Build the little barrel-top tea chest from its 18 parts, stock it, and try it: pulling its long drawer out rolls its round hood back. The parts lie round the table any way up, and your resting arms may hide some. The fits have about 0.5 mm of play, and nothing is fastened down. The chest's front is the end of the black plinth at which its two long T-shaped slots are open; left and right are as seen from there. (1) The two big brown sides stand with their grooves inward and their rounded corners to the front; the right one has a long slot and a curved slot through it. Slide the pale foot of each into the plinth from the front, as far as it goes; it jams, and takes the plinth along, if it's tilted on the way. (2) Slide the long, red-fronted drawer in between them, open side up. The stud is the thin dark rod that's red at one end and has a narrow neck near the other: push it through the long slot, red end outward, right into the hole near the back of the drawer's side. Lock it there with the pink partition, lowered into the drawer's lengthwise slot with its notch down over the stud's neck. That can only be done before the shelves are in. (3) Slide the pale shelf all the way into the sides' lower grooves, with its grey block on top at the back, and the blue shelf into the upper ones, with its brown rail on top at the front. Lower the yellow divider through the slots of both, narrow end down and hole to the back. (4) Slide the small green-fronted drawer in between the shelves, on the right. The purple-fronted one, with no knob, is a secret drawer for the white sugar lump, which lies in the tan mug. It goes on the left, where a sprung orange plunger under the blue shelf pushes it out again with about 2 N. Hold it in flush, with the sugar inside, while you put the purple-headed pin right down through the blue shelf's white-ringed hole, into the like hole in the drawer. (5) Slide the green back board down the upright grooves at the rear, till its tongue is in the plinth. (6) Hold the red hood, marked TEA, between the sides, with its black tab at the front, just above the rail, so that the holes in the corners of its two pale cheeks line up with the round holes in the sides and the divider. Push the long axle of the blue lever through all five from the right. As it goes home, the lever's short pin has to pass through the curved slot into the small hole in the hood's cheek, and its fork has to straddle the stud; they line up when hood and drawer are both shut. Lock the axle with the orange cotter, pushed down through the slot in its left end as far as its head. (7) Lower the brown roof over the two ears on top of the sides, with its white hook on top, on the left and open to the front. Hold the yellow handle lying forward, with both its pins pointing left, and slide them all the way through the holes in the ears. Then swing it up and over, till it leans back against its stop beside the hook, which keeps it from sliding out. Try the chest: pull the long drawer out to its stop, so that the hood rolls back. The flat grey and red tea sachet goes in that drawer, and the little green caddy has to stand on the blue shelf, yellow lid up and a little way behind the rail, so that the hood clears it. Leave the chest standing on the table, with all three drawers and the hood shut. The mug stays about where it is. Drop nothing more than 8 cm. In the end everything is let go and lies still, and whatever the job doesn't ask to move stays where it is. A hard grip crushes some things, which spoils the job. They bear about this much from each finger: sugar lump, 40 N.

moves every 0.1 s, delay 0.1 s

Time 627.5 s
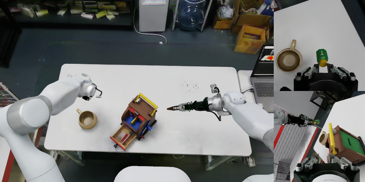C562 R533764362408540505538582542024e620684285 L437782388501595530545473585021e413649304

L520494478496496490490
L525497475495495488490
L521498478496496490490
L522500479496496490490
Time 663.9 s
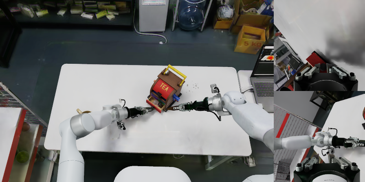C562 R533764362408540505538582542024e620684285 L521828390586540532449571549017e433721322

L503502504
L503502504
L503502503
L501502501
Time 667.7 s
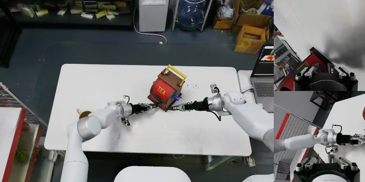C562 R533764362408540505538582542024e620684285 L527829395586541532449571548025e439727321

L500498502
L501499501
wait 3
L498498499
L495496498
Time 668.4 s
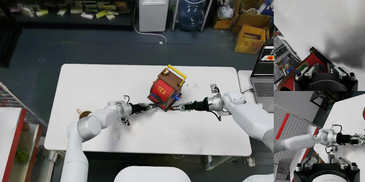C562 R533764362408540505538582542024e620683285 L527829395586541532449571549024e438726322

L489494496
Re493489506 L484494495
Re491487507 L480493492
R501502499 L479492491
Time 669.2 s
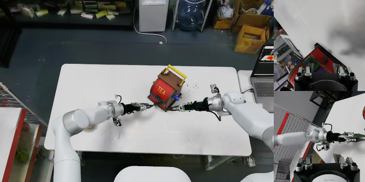C562 R532765361408540505538582542060e618681286 L515818392586540532449571549060e427713323

R501501500500499499523 L482473491499500500523e474472496
R501500501501500500511 L486475494499500500512
L490480494
Re492490506 L493490496
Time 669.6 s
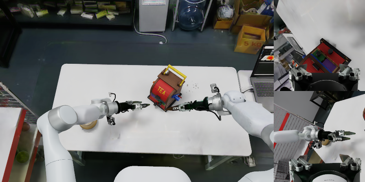C562 R533765361409540505538582543088e616678288 L508807389586540531449571549089e418701322

Re491489507 L492493496
L493492495
L492492497
L493494497
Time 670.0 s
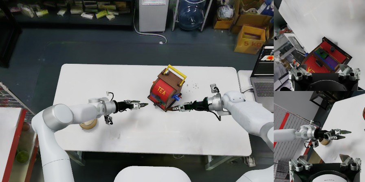C562 R533765362409540505538582543088e614676289 L506804388586540531449571549089e416698322

L494495497
Re492491505 L494494497
Re492491506 L494494497
L494495497
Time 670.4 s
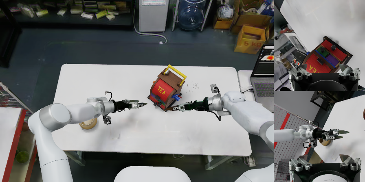C562 R532765362409540505538582543088e613675290 L504800388586540531449571549089e414695321

L496498497
L497500498
L498501498
L498501498
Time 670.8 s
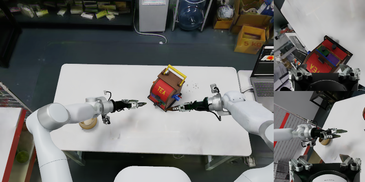C562 R533765362409540505538582543088e613674291 L504800387586540531449571549089e413694321

L498502498
L498502499
L498501499
hold
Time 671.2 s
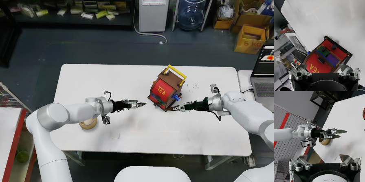C562 R533765362409540505538582543088e612674291 L503800387586541531449571549089e413694321

hold
hold
hold
hold
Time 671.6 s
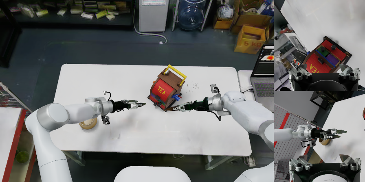C562 R533765362409540505538582543088e612674291 L503800387586541531449571549089e413694320

hold
hold
hold
hold
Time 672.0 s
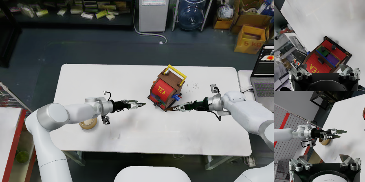C562 R533765362409540505538582543088e612674291 L503800387586541531449571549089e413694320

hold
hold
hold
hold
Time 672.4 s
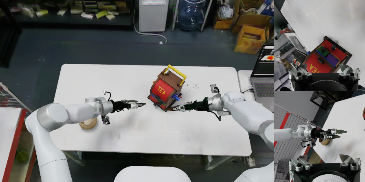C562 R533765362409540505538582543088e612674291 L503800387586541531449571549089e413694320

done
